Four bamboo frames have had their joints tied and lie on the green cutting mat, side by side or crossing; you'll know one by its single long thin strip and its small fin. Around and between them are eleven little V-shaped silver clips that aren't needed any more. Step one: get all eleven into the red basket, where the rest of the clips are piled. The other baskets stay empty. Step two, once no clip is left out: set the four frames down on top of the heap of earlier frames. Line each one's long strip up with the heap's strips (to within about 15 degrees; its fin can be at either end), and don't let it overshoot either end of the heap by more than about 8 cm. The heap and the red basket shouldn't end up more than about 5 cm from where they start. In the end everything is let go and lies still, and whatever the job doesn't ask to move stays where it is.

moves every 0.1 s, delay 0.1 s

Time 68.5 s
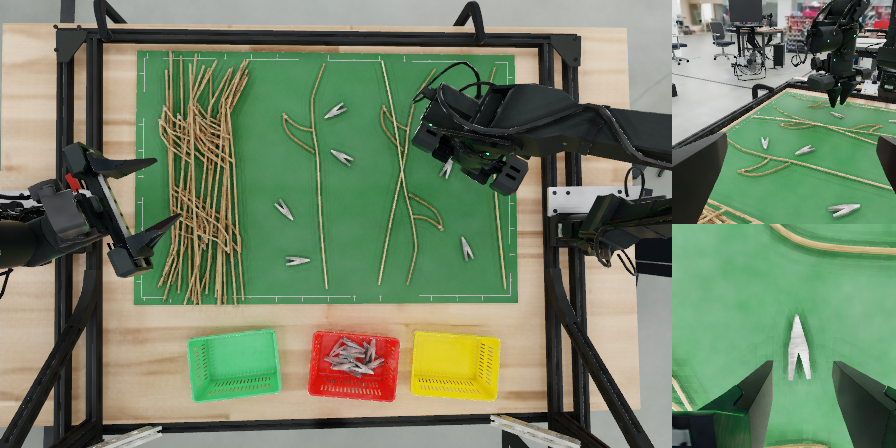C588 R558668282503600498589496454031 L444627266591508542542500409080

R499514497500496500500
R500509499
R500508500
R500509500
R500509499
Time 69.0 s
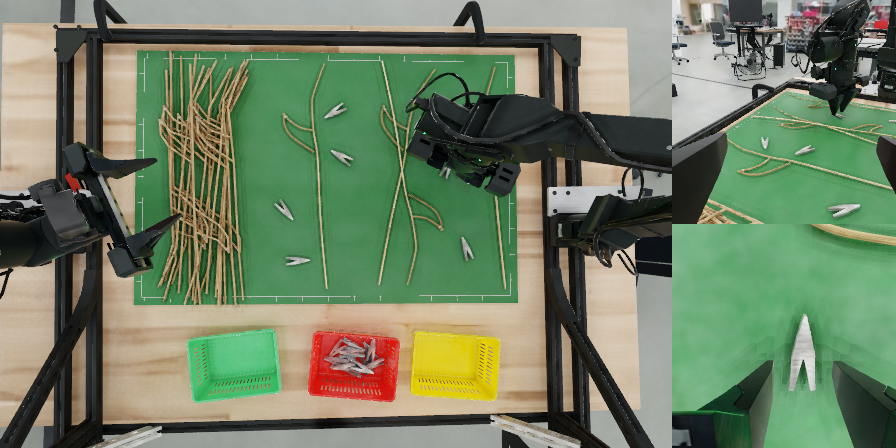C588 R558673281503600498590497457031 L444627266591508542542500409080

R500505500500500500469
R500502500500500500469
R500500499500500500481
R500500499500500500488
R500501500500500500488
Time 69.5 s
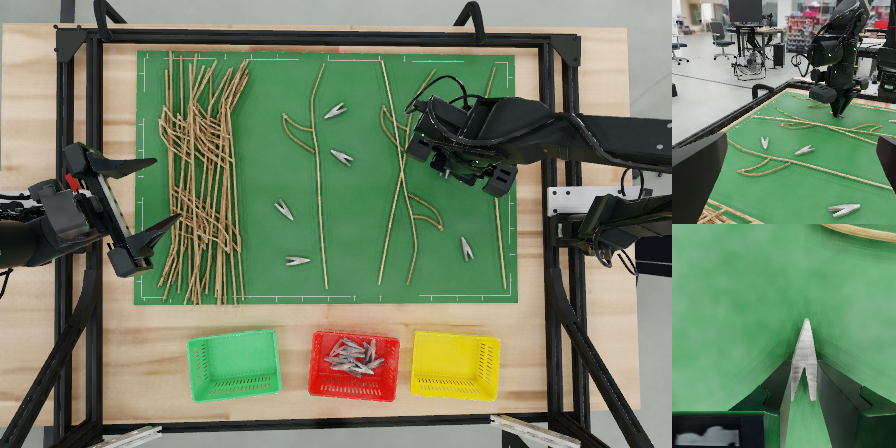C588 R558674281502600498590497457013 L444627266591508542542500409080

R501501500499500500488
R500494500
R500488500
R499485501
R499485501
R499485500
R500485500
